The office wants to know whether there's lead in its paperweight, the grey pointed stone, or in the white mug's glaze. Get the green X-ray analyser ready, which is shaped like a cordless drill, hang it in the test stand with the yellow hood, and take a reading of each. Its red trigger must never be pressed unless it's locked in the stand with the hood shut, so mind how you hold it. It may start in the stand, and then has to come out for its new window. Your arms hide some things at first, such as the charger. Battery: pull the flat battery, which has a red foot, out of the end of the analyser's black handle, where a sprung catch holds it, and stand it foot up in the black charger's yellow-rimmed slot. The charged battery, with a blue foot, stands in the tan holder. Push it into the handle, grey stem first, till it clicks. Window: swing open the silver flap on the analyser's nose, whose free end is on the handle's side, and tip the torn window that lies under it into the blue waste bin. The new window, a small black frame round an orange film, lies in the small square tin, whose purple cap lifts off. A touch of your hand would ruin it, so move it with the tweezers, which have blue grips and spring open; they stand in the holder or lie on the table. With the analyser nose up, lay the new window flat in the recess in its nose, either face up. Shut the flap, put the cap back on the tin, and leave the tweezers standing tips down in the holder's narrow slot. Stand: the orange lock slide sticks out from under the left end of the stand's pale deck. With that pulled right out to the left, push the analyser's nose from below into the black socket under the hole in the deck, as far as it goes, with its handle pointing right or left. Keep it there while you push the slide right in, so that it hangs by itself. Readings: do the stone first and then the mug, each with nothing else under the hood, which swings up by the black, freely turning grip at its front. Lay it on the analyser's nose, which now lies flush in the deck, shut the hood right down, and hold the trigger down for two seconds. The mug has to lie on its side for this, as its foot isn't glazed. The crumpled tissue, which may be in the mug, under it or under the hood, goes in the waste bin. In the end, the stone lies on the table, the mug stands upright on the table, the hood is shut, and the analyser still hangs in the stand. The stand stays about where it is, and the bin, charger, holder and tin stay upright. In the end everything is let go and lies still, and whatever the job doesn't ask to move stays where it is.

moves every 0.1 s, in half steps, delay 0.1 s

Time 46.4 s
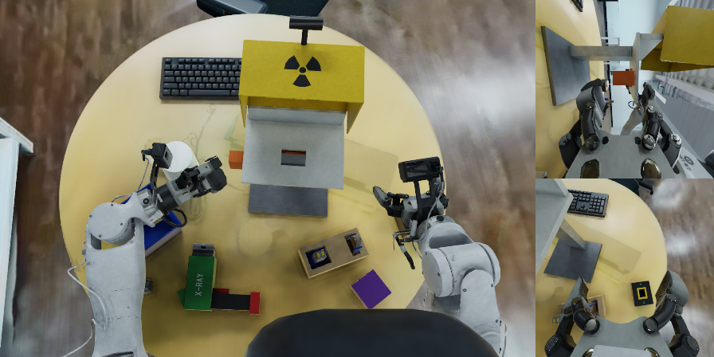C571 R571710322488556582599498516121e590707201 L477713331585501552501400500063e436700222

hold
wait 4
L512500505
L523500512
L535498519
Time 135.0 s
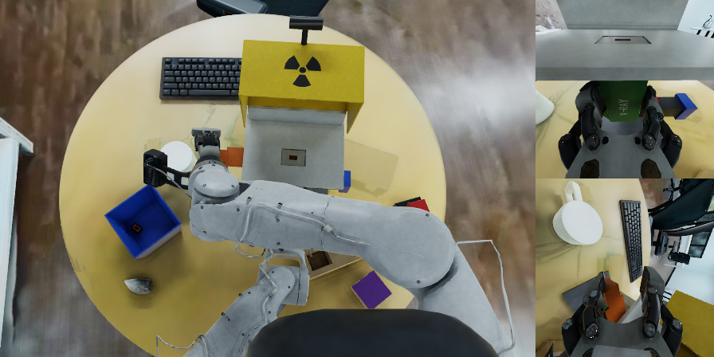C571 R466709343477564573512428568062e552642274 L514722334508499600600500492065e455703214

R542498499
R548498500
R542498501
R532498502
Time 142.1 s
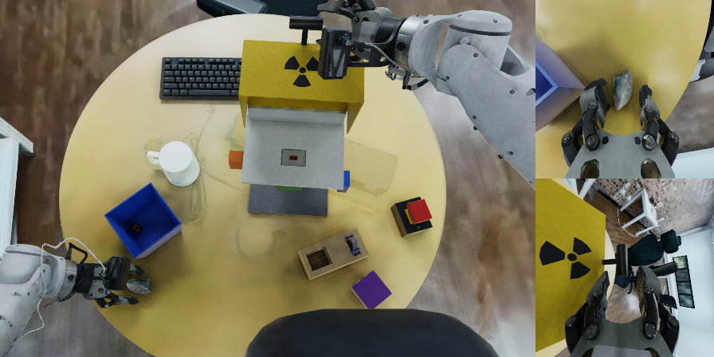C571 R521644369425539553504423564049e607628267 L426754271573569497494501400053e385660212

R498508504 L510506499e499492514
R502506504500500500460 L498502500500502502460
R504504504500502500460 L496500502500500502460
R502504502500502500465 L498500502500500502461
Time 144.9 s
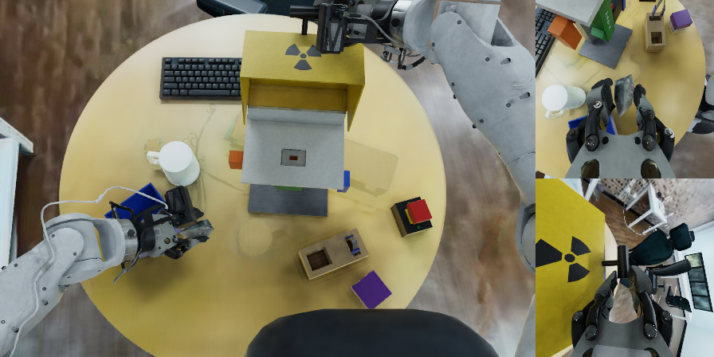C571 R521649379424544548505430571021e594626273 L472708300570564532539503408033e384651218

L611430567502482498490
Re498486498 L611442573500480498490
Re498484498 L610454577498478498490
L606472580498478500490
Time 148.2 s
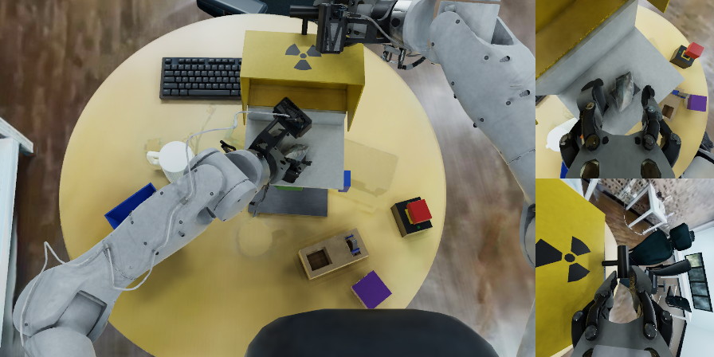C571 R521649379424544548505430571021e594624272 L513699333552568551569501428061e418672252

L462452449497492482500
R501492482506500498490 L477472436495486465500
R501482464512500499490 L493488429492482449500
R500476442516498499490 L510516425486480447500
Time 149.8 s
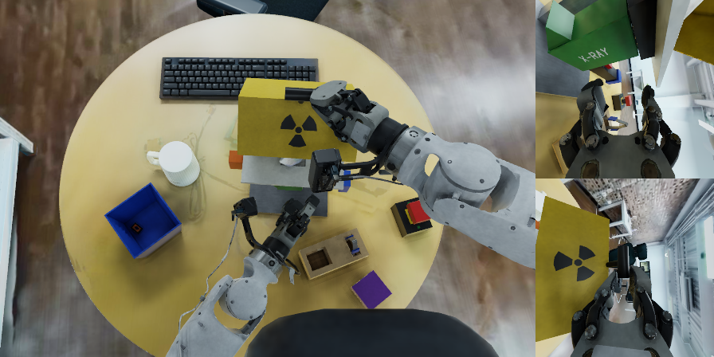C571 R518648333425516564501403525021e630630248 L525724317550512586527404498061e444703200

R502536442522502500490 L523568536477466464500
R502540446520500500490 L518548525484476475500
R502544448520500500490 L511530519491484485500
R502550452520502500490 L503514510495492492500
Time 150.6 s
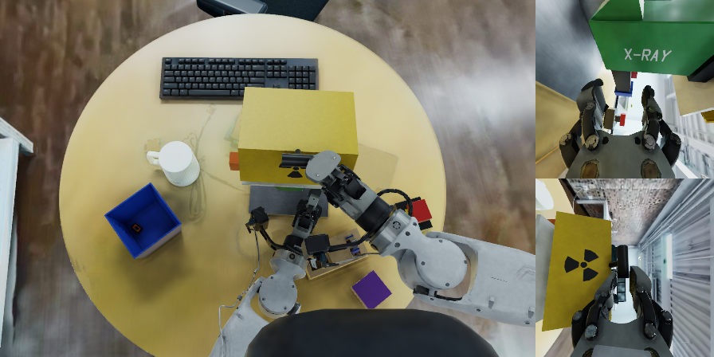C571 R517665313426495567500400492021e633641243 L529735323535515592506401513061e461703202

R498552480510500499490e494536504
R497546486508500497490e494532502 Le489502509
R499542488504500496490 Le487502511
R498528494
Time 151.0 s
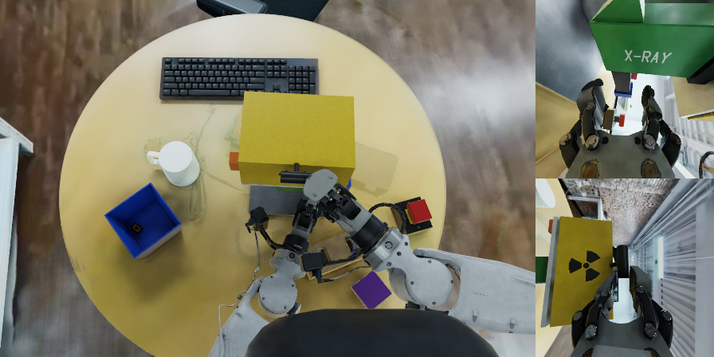C571 R517672310426490566500401485020e632646244 L529735323535515593505401514061e460704202

R500518500
R500510502
R500510502
R500510502
R500510502
R500510502
R500510502
R500510502
R500510502
R500510502
R500510502
R500510502
R500510502 L501502514500500500505
R500510502 L504504528500498500505
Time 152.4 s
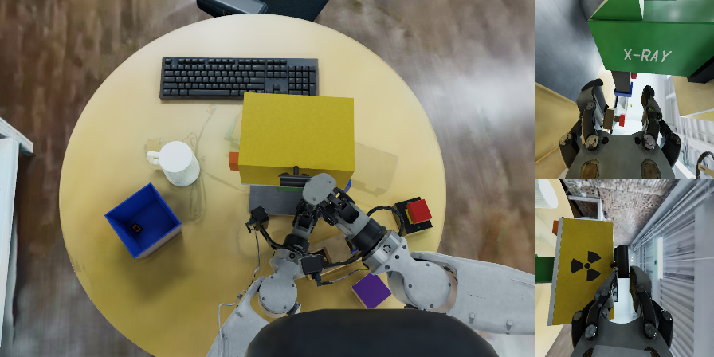C571 R517673309426490566500401485020e632647244 L529735324535515592506401514063e460703204

R500510502 L507504543
R500510502 L506504549
R500510502 L503504542
R500510502 L502502530
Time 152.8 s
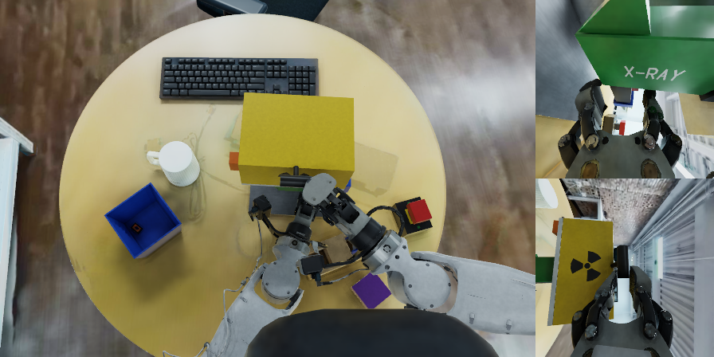C571 R517673309426490566500401485020e632647244 L530736332534515593506401514066e462703210

R500510502 L501502516500498500494
R500510502 L500500506500498500494e495500512
R500510502 L500500502500500500487e493500508
R500510502 L502500500502502500487
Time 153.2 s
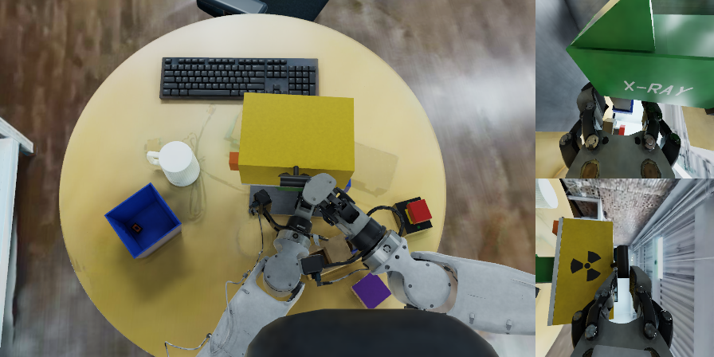C571 R517673309426490566500401485020e632647244 L530737334533515593506401514057e463702214

R500510502 L502498500502500500487
R500510502 L502494502502500500487
R500510502 L502494502502500500487
R500510502 L502494502502500500494
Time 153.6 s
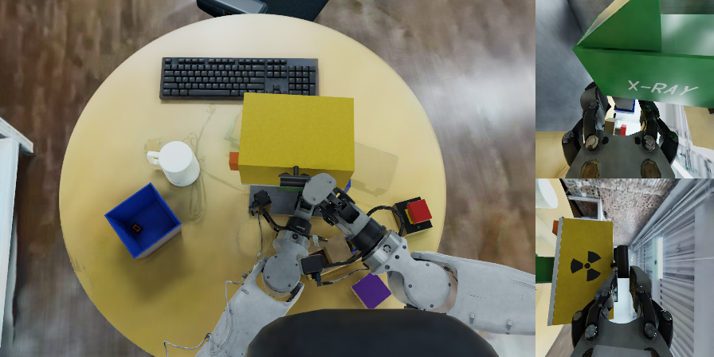C571 R517673309426490566500401485020e632647244 L530737334533515593506401514051e463702214

R500510502 L502494502502500500494
R500510502 L502494502500500500494
R500510502 L504494502500500498504
R500510502 L504494500
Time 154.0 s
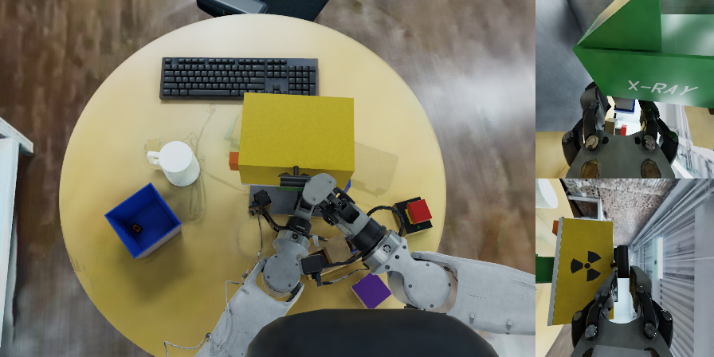C571 R517673309426490566500401485020e632647244 L530737334533516593506401514051e463702214

R500510502 L502494500
R500510502 L502494502
R500510502 L502494502
R500510502 L502494500
R500510502 L502494500
R500510502 L502494502
R500510502 L502494502
R500510502 L502494500
R500510502 L502494500
R500510502 L502494502
R500510502 L502494502
R500510502 L502494500
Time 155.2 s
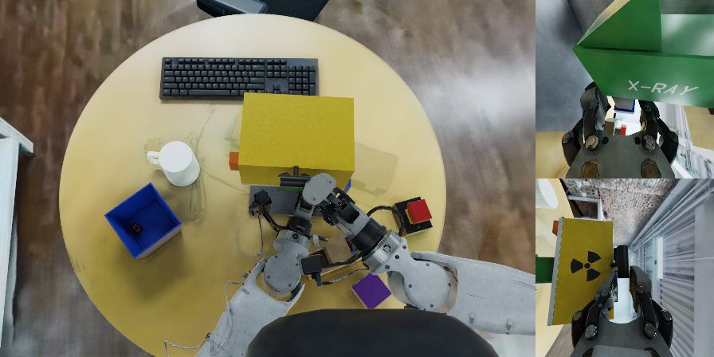C571 R517673309426490566500401485020e632647244 L530737334533516593506401514051e463702214

R500510502 L502494500
R500510502 L502494502
R500510502 L502494502
R500510502 L502494500
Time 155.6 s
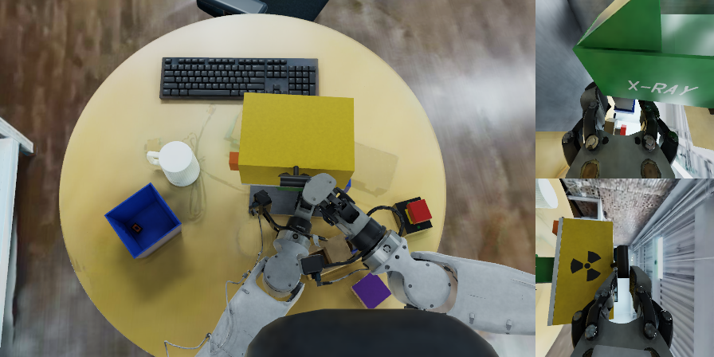C571 R517673309426490566500401485020e632647244 L530737334533516593506401514051e463702214

R500510502 L502494500
R500510502 L502494502
R500510502 L502494502
R500510502 L502494500
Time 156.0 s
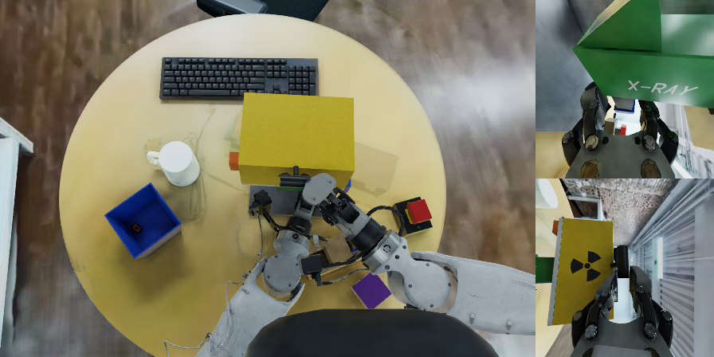C571 R517673309426490566500401485020e632647244 L530737334533516593506401514051e463702214

R500510502 L502494500
R500510502 L502494502
R500510502 L502494502
R500510502 L502494500
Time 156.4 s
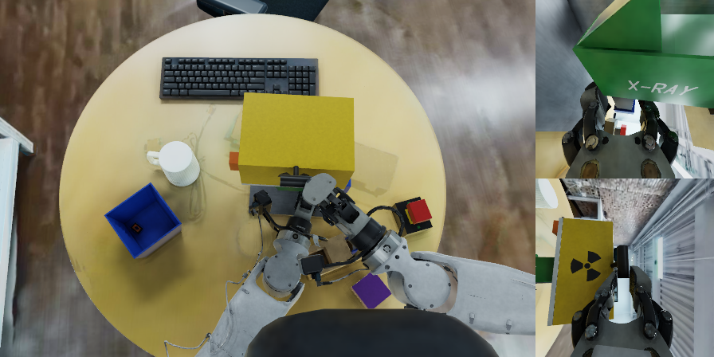C571 R517673309426490566500401485020e632647244 L530737334533516593506401514051e463702214

R500510502 L502494500
R500510502 L502494502
R500510502 L502494502
R500510502 L502494500
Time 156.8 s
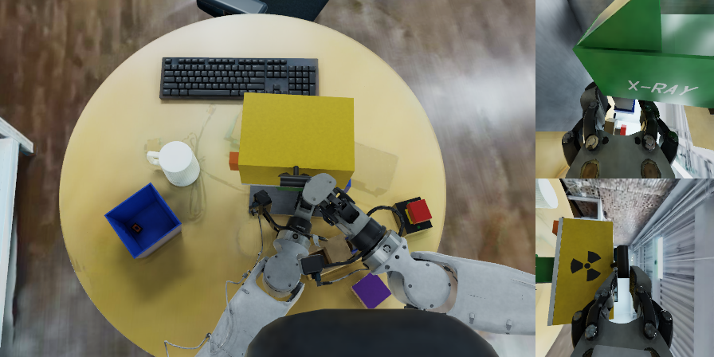C571 R517673309426490566500401485020e632647244 L530737334533516593506401514051e463702214

R500510502 L502494500
R500510502 L502494502
R500510502 L502494502502500500517
R500510502 L502494500502500500517
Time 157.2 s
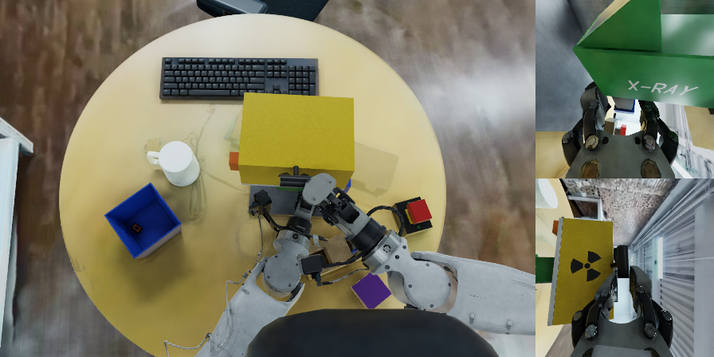C571 R517673309426490566500401485020e632647244 L530737334533515593506401514056e463702214

R500510502 L502496500500500500511
R500510502
R500510502
R500510502
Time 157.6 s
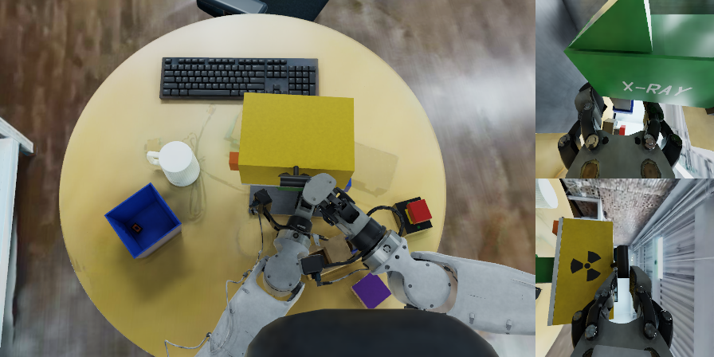C571 R517673309426490566500401485020e632646244 L531736334533515593506401514067e463702214

R500510502
R500510502
R500510502
R500510502
R500510502
R500510502
R500510502
R500510502
R500510502
R500510502
R500510502
R500510502
R500510502
R500510502
R501492508494500498490
R505474514488500499490
R508452525484500499490
R511430535486502501490
R513422543486502503490 L498498478
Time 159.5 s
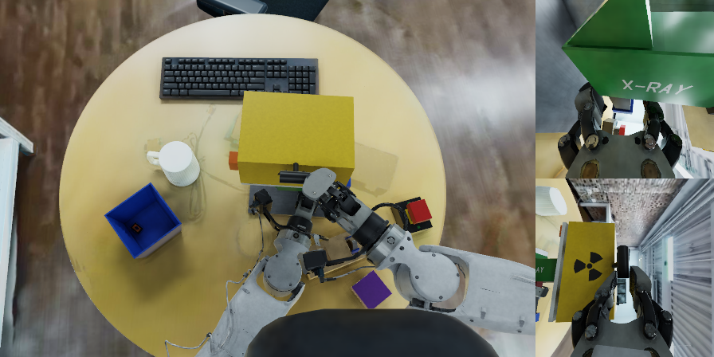C571 R517668312424500565499400500021e634642242 L531736334533515593506401514067e462703212

R514424549486502503490 L495494456e472508468
R514426557488504503490 L489488439502506506500e454510452
R515430561486504503490 L487478431505512514500
R515436565486504501490 L479460440508520529500
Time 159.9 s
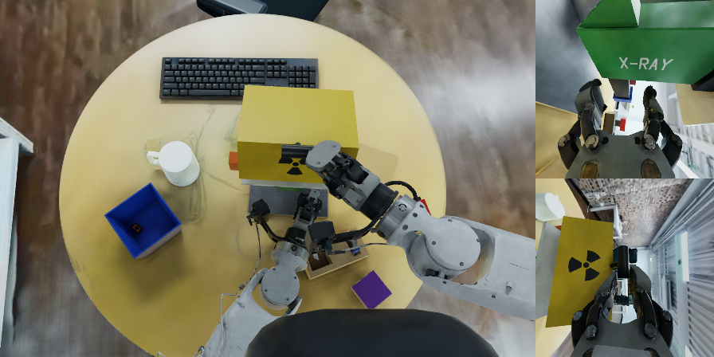C571 R517657320423510564500401515020e634637243 L528733324536515592511401512067e454704207

R515440569486506501490 L474448452511528541500
R514448573484506503490e484490523 L469432464513530545500
R514454575484504503490e482494527 L471432464512532547500
R514460577482504503490 L472426468514532547500
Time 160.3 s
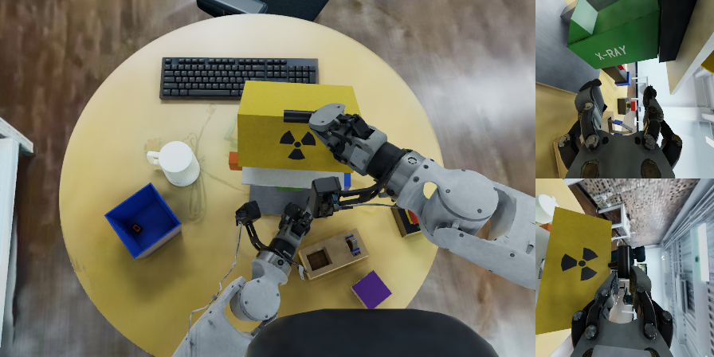C571 R518648332424518562501404529020e631633247 L523723314549524584545411500067e436702205

R514466577482504501490 L470424474514532547500
R514474577482504501490 L472422478512532547500
R514478577482504501490 L471422484514530547500e423456562
R514486579480506500490 L474422494514530547500e434448573
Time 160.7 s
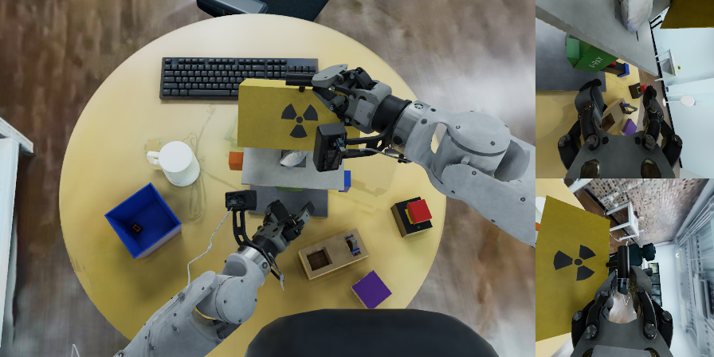C571 R519643345423527559501410543020e625630254 L516710309556537574571433480067e418694215

R514490579480506500490 L474428502514530547500
R514496579480504500490e455500541 L474432520516532547496
R514502579480504500490e451504542 L475442534514532549500
R512508579480504502490 L478450554516532549500
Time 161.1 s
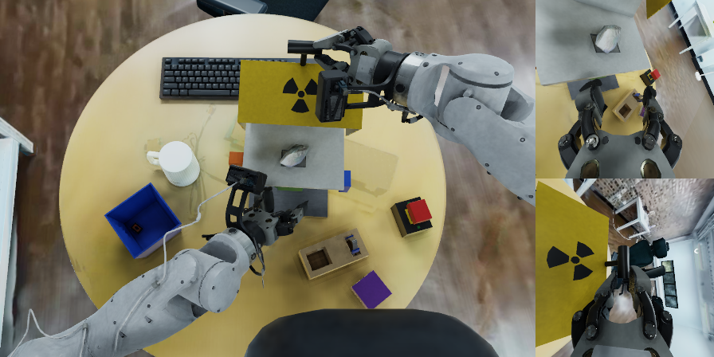C571 R520643359424536554501418557020e615628262 L511698310557552564582462458064e408681232

R512512577480504502490 L481460569516532547500
R508520573480504502490 L488476573513530545500
R507526571480504502490 L498484574511528543500
R504524554484504501490 L506492557508520529500e534470553
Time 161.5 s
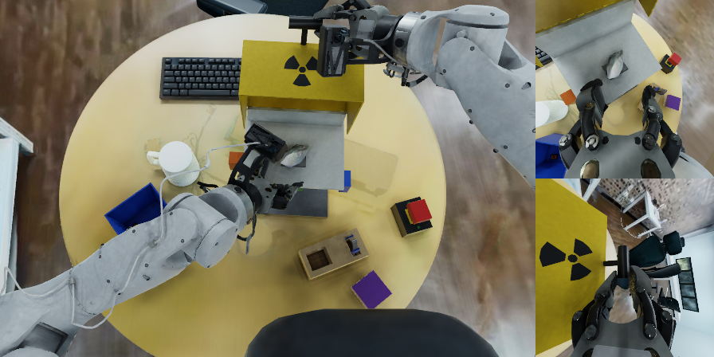C571 R521646373423542549503427569020e603627269 L510694323552565555576494436063e409669248

R501520540490504499490 L505494540505510516500e528486532
R500512520 L503502518501504508500
R499506508 L501498508
hold
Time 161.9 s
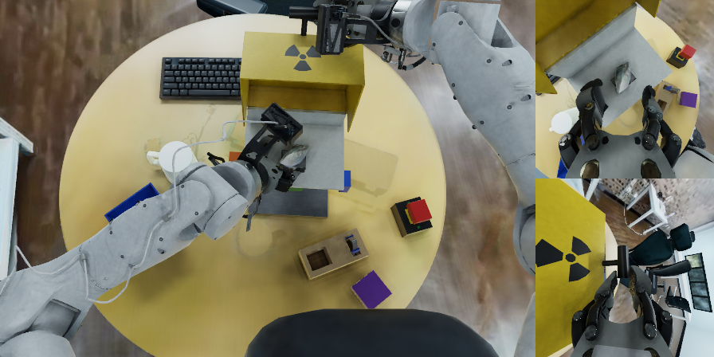C571 R521649378424545548504430572020e595628273 L510693327549568555573501432063e413666254

hold
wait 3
L505514508
L513526517
L511520511
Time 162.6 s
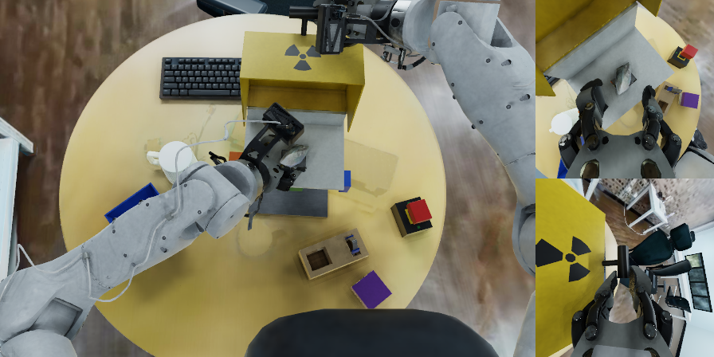C571 R521649378425545548504430572020e594628273 L512695329549568555574501432063e414666254

L509516509
L511516511
L511518511
L509516509
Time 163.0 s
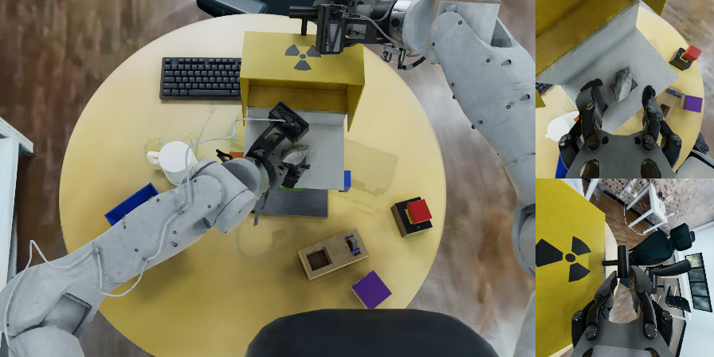C571 R521649378425545548504430571020e594628273 L514698331549568555574501432063e416667255

L507512509
L508512507
L508512507
L508512507
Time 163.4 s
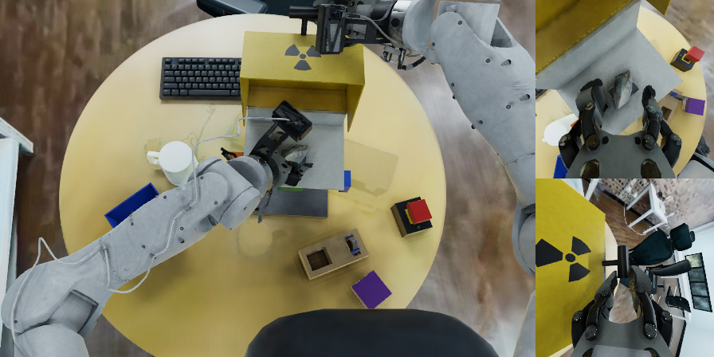C571 R521649378425545548504430571020e594628273 L515700333549568555574501432063e418668256

L506510506
L504506502498500500460
L502502500498500500460
L500500500500500500460
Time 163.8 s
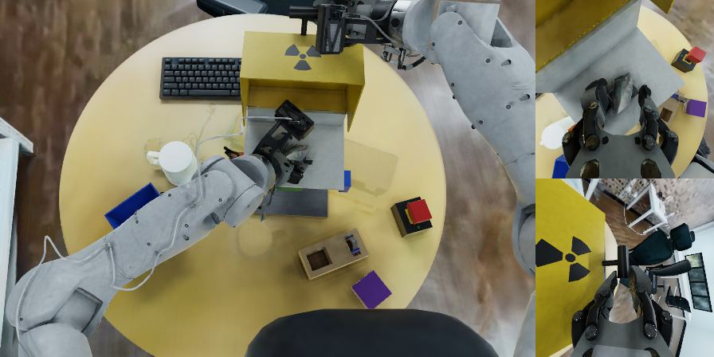C571 R521649378425545548504430571020e594628273 L516702334549568554574501432032e419668256

L500500500500500500468
L500500500500500500468
L500500500500500500468
hold
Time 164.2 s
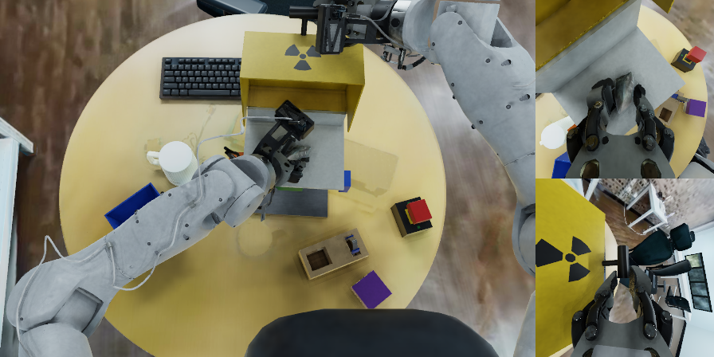C571 R521649378425545548504430571020e594628273 L516702334549568554574501432033e419668256

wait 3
L500480498
L498462498
L483446481
L463444463502496498490
L443472435504480496490
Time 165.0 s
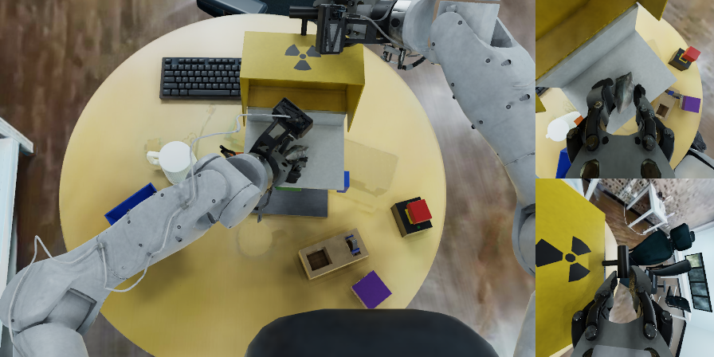C571 R521649378425545548504430571020e594628273 L512694330548569555575501433033e415667254

L430500414506466494490
L426530398502462496490
L424542398502462496490
L424566414500460496490e463540411
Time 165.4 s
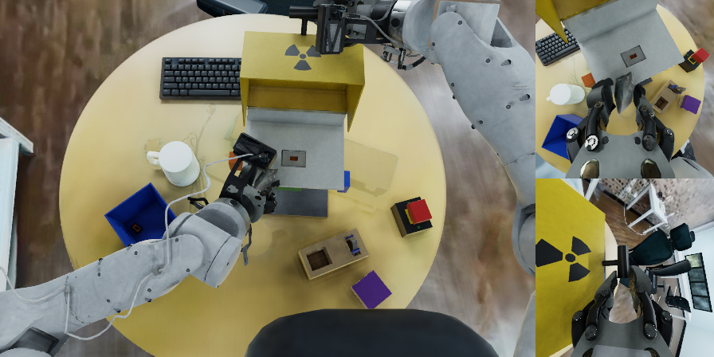C571 R521649378425545548504430571020e594628273 L495697313531565570591501458033e404670241

L425588430496460496490e479552408
L428606442492460497490
L427608456494458500490
L429616458492456497490e553594354
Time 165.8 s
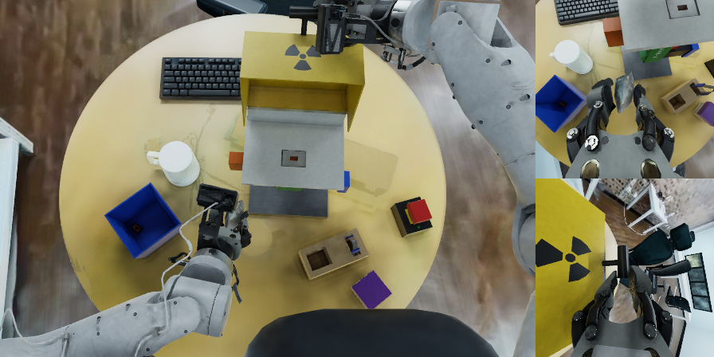C571 R521649378425545548504430571020e594628273 L480715303510564576599500487033e403681221

L425622460490454497490
L425620460490454499490
L425614464494454502490e589546380
L440598469494462502490e583532408
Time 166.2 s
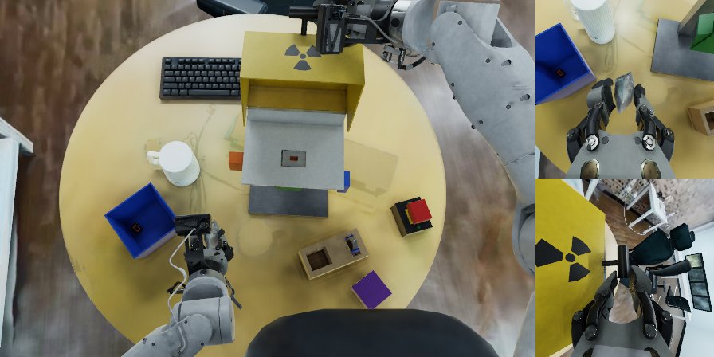C571 R521649378425545548504430571020e594628273 L465737297486566574598500519033e415694198

L452584472492470501490
L471558488498484502490
L484548495500492500490e551510462
L492538497e557510462
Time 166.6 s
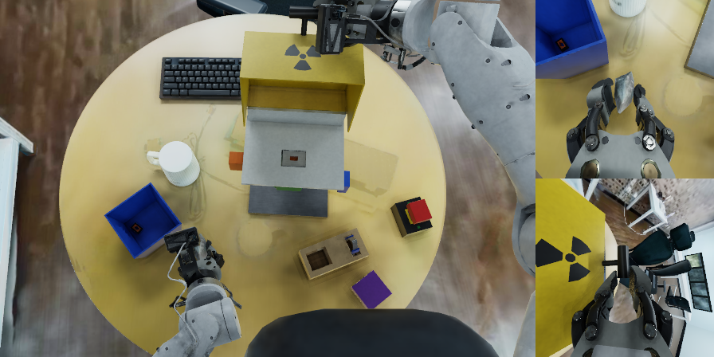C571 R521649378425545548504430571020e594628273 L459750294476567570595501531033e427698187

L492536493
L494518498498498502530
L496506500498500502530e513502493
L498500502500500500525e511500493
